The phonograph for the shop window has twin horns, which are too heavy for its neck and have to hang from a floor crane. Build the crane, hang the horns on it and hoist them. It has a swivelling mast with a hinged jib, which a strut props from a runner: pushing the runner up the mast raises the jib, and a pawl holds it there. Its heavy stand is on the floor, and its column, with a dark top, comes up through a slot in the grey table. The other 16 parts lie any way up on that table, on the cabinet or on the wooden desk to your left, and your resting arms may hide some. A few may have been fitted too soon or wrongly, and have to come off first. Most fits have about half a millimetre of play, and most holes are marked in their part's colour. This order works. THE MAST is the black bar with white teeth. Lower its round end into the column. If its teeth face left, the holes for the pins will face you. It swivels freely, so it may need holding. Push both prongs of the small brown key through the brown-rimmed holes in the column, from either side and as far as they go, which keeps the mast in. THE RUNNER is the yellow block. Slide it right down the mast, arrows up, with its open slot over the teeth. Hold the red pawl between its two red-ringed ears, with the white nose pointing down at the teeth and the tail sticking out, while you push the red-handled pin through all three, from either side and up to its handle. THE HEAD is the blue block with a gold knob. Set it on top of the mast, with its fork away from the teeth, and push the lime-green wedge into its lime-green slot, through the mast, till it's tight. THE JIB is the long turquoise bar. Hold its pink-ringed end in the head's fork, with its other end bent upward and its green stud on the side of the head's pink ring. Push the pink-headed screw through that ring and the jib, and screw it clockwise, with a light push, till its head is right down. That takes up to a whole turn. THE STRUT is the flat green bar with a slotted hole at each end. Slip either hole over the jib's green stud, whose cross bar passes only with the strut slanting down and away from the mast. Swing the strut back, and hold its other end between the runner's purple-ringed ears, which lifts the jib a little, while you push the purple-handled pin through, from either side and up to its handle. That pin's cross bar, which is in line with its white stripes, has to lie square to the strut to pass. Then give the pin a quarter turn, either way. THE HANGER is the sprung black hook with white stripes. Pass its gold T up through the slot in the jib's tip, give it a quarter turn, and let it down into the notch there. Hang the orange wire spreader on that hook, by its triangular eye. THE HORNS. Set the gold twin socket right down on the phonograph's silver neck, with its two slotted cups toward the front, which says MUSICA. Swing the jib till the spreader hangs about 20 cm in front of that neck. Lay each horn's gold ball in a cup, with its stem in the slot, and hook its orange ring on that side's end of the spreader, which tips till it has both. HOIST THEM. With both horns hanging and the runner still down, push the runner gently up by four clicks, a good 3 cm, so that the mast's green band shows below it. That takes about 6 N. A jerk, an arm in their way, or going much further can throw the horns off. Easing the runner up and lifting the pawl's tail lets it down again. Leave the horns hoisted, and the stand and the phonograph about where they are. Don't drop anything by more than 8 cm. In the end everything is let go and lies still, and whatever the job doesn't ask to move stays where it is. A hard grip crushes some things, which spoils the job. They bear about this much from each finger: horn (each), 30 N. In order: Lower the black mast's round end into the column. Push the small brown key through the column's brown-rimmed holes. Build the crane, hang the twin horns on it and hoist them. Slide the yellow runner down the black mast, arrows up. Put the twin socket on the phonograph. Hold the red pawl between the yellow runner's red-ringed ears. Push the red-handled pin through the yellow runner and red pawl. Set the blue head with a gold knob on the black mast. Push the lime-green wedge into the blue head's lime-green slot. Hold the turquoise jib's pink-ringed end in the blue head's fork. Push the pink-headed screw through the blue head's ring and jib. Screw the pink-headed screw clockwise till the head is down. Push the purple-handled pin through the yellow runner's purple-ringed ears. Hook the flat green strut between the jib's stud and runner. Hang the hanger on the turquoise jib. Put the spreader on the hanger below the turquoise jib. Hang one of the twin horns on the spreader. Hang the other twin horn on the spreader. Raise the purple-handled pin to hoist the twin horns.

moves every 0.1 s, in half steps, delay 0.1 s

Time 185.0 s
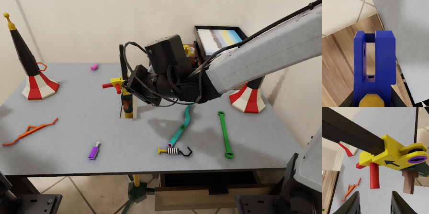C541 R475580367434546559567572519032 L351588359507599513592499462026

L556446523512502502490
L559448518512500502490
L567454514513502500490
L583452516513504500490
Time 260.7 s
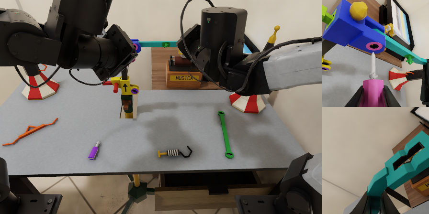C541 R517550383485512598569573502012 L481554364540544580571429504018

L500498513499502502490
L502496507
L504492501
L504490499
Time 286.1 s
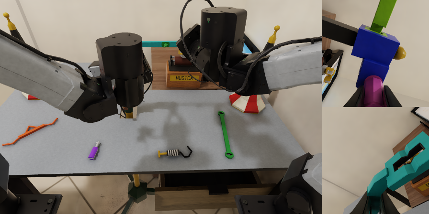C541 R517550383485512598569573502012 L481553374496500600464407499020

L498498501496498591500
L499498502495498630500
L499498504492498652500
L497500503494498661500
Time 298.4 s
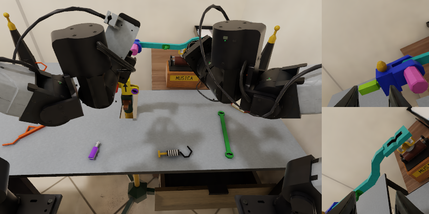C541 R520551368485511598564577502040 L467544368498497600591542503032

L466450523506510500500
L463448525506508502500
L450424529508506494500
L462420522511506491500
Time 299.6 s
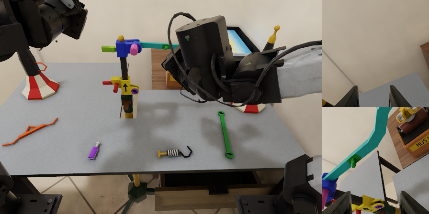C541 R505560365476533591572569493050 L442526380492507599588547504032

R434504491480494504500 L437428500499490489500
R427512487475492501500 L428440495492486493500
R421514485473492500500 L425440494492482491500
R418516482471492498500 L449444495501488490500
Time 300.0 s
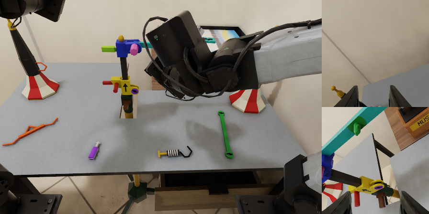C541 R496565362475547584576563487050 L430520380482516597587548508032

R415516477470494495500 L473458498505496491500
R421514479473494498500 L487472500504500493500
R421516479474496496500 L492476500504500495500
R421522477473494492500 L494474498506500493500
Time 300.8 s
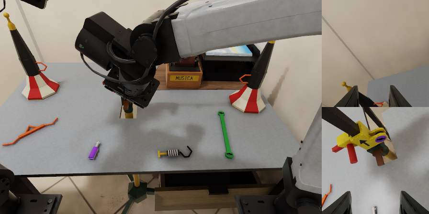C541 R476575353481575563588541477050 L427516380481516597589545510032

R429536473474494490500 L497492497
R429540471470494487500 L499498498
R436536477476494491500 L499498498
R437546475474492488500
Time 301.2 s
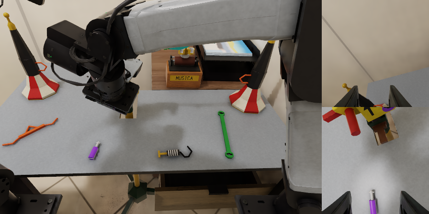C541 R465582348488586549593527476050 L427515380481515597589544510032

R440552472472490483500
R443546475476490489500
R446558471474488488500
R452558471472488488500
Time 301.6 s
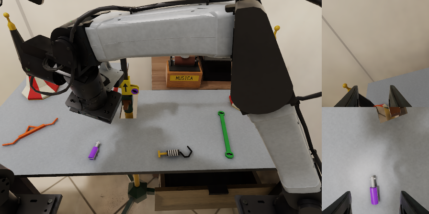C541 R459589344494592538596516477050 L427515380481515597589544511032

R453556476472488488500
R465558479474488488500
R472552483480488490500
R478544489483490493500
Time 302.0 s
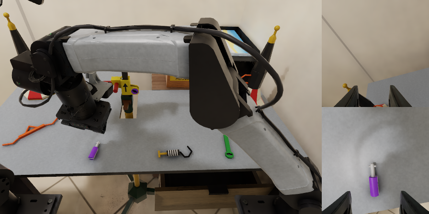C541 R454597340500597525598505480050 L427515380481515597589544511032

R483538493485490494500
R487534496488492492500
R490528499491494495500
R491528503494496498500
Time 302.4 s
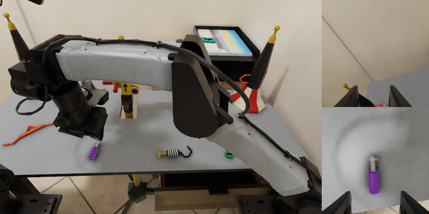C541 R453602338503598519599501483050 L427515380481515597589544511032

R494528505
R496532505
R500536506
R502532507497498495500
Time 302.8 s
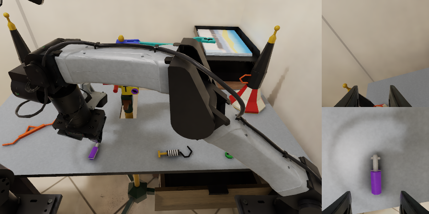C541 R452603338502598518599501483050 L427515380481515597589544511032

R503526505
R502522507
R502522507
R502522507
R502522507
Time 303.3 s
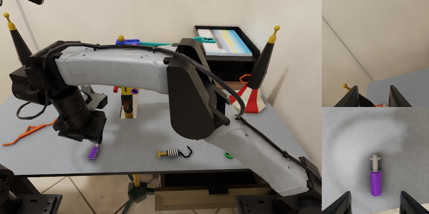C541 R452605338503598518599500484050 L427515380481515597589544511032

R501518504
R499510504
R499502504
R498496506
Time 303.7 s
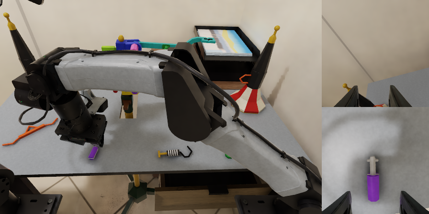C541 R452607337505598517599498485050 L427515380481515597589544511032

R498494506
R499494504
R497494503
R498494501
R498494501
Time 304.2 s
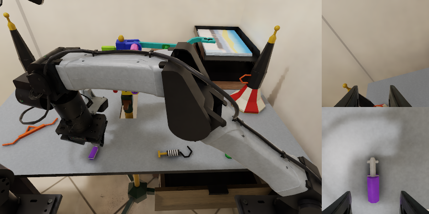C541 R452607338504598517599498485050 L427515380481515597589544511032

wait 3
R498500501
R497504503
R498518508
R499530510
R507540506
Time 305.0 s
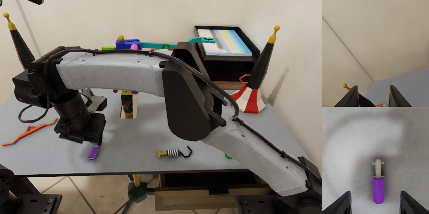C541 R450607339500598518599503484050 L427515380481515597589544511032

R516542503498498493500
R517538499498498493500
R518534497498498491500
R515524498498498493500
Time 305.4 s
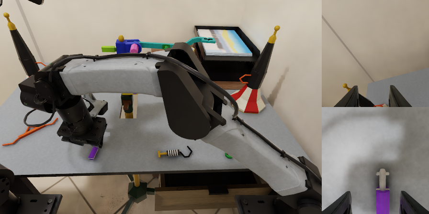C541 R451612340501598518599502484050 L427515380481515597589544511032

R513524500
R515530498498498493500
R516526496498498493500
R514520496498498493500
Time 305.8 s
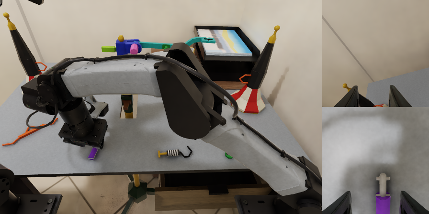C541 R450614341501598518599502485050 L427515380481515597589544511032

R514516496498498493500
R514516496498500493500
R514516496498500493500
R514516496498500493500
R514516496498500493500
R511514497
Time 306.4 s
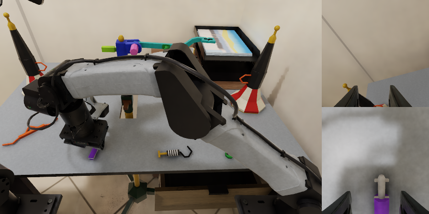C541 R451615341502598518599501485050 L427515380481515597589544511032

R507510498
R504508499
R502506499
R502504499
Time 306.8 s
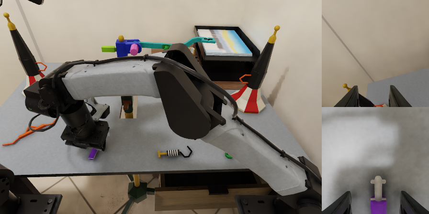C541 R452616340503598518599500485050 L427515380481515597589544511032

hold
hold
hold
hold
R498500499501500502460
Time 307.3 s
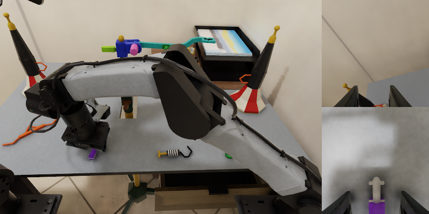C541 R452617340503598517599499485040 L427515380481515597589544511032

R498498499501500502460
R500496500500500500471
R504496499501500498486
R500496500500500500487
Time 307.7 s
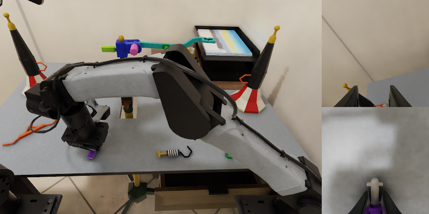C541 R452617340503598518599500485014 L427515380481515597589544511032

R500496500500500500487
R500496500
R500496500
R500496500
R500496500
R500496500
R498496499
R498496499
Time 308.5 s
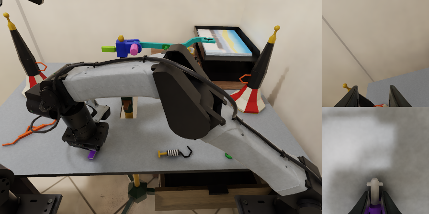C541 R452617340503598517599499485014 L427515380481515597589544511032

R498496501
R498496499
R498496499
R498496501
R498496499
R498496499
R493484502501500504490
R486470504502500507490
R493464502501500502490
R496460501501500502490
R504444501500500506490
R513428500499500510490
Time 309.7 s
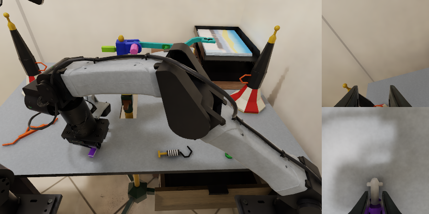C541 R454613340506598517599496485014 L427515380481515597589544511032

R519402499498500514490
R516408503500500515490
R526418495494502515490
R542434483485502514490
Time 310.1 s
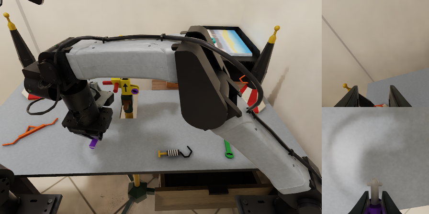C541 R457601339502599516599501484014 L427515380481515597589544511032

R548442479481502515490
R549440475477502522490 L516514482503500488500
R553442470474500526490 L532532462507502477500
R545454469474498524490 L531530459510500474500
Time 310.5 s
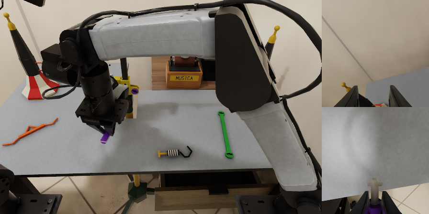C541 R469593336497600505598504481014 L430518378484515598591541508032

R543452488485494523490 L526524462511496470500
R544452505493492523490 L524522468510496467500
R550450515500490521490 L526526468508496467500
R550446529509490517490 L524524469508496465500
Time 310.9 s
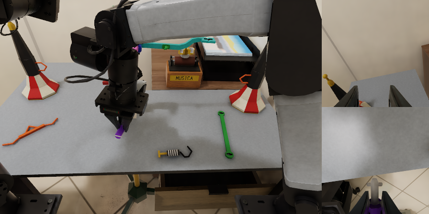C541 R478587336488599498598511481014 L437523372489513599596527507032

R547448539517488513490 L523524471508498465500
R548450550522486509490 L521526471506498464500
R534466539521488506490 L512516481506496475500
R537464542524488503490 L516518482504496474500
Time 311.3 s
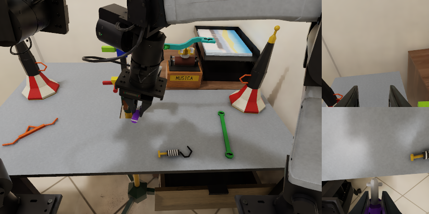C541 R486579342483598506598518487014 L442527367493511599599509506032

R545460545525488501490 L523524478504498472500
R552454551527490502490 L530532476505500470500
R557450554529488500490 L533534472504500466500
R559450555530486498490 L534536470503500461500
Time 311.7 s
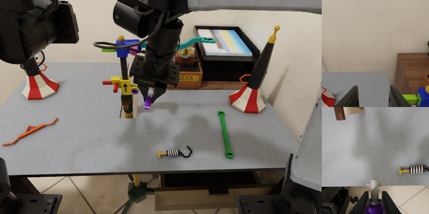C541 R494572350481597516598520493014 L449532363499509600600494502032

R547464545524486497490 L524528476503498468500
R529480528516490496490 L525528472503500463500
R513494512509492497490 L533530468504502459500
R507498506505496497490 L541536462504504453500
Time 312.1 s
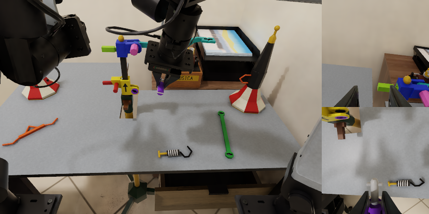C541 R498569354482596522598519498014 L454536358504507600597477498032

R505498506 L543540461502502452500
R503498505 L543542461500502452500
R503498503 L545544461498502451500
R503498503 L547546462497504453500
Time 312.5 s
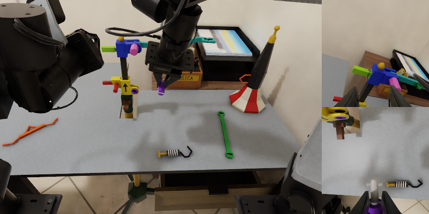C541 R499569354482596523598518499014 L463541351512503599587451491032

R503498503 L547546460497506453500
R501496502 L550548459494506457500
R499496502 L554550458494506458500
R498496501 L556548458492508456500
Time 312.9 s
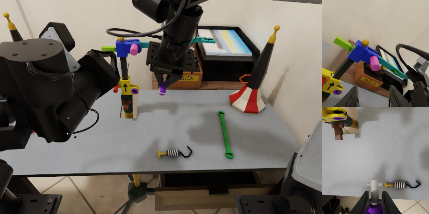C541 R499569354483596523598518500014 L474549344520501598568428487032

L554552458492508458500
L534540470493504473500
L533540468492506472500
L538542463491510466500
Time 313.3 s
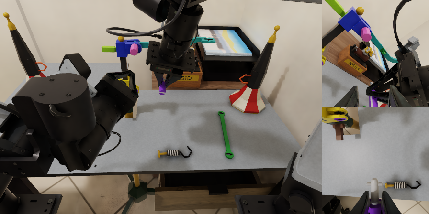C541 R499568354482596524598518500014 L482555338526500597551415486032

L534538469493510473500
L533542472491508474500
L535538473489508466500
L542546477489510461500
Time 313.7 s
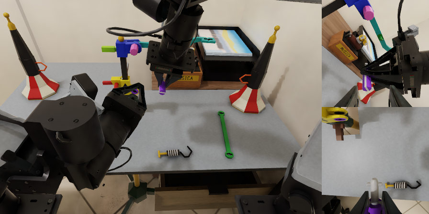C541 R499568354482596524598518500014 L487560334531499595536408488032

L541550487489510466500
L533546493490508476500
L525530506493508488500
L523514515496506493500
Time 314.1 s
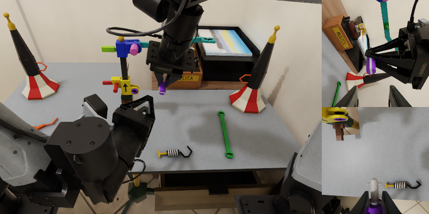C541 R499568354482596524598518500014 L492566333533499594521403492032

L521506519499506496500
L518506516
L519502514
L519500514
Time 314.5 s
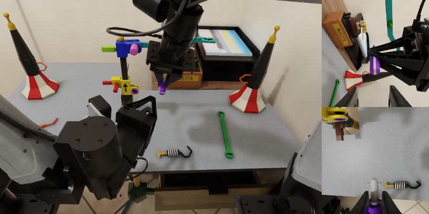C541 R499568354482596524598518500014 L493567335534499594519402492032

L520498516
L522496517
L521494519
L519496514
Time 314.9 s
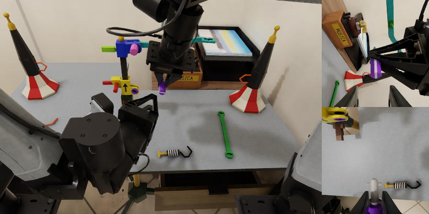C541 R499568354482596524598518500014 L494567338534499594518402492032

L519498508
L518500503
L516498503
L513498504
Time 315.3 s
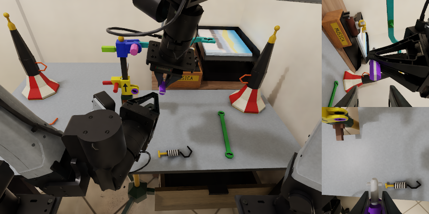C541 R499568354482596524598518500014 L494567338535499594518402492032

L513498504
L512498503
L508500502
hold
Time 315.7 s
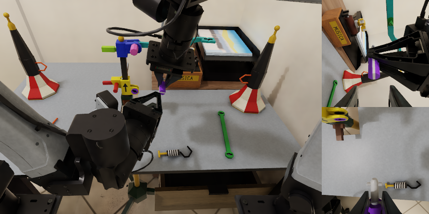C541 R499568354482596524598518500014 L496567339535499593518402492032

hold
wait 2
L501500504
L503500509
L510500522498498499500
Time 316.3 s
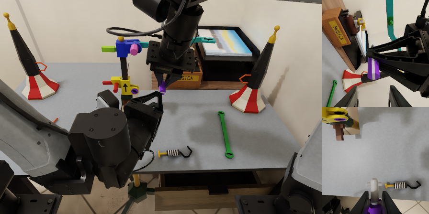C541 R499568354482596524598518500014 L496567339535499594519402492032

L514502529497498497500
L513500527497500495500
L510500522
L509500517
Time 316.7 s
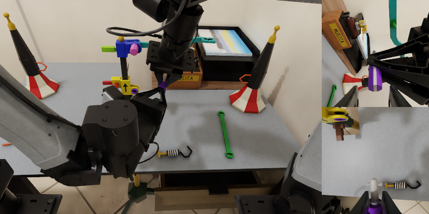C541 R499568354482596524598518500014 L498567345534500594519402493032

L510498515
L508500509
L508498509
L507500512
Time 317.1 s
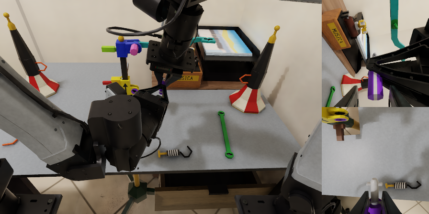C541 R499568354482595524598518500014 L499567347534500594518402493032

L508500515
L509500513
L507500506
L503498503
